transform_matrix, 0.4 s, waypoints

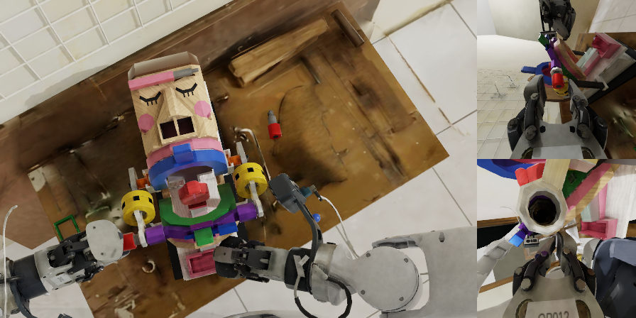R 281 4 203, 42 83 -37, -14 -34 -93, 0. L 326 132 227, 12 -99 -6, -21 3 -98, 42. Camera 175 1 1114, 25 -6 -97, -25 -97 0
right matrix: 0.898 -0.142 0.416 0.281 -0.439 -0.338 0.832 0.004 0.022 -0.930 -0.366 0.203; gripper: 0.000
left matrix: -0.971 -0.206 0.118 0.326 -0.128 0.035 -0.991 0.132 0.200 -0.978 -0.060 0.227; gripper: 0.042

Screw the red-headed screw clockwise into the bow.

left matrix: -0.802 -0.587 0.108 0.328 -0.156 0.030 -0.987 0.140 0.576 -0.809 -0.116 0.226
